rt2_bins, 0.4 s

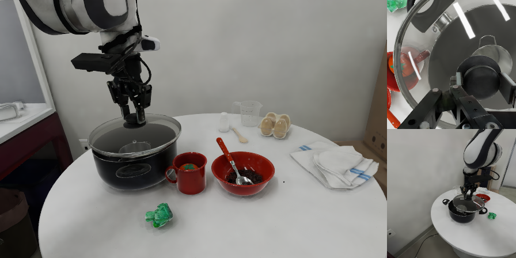R 575 95 192, -1 2 -100, 6 100 2, 45. Camera 133 -361 429, 77 48 -42, 50 -86 -6

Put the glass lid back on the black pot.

0 134 144 129 128 128 128 239
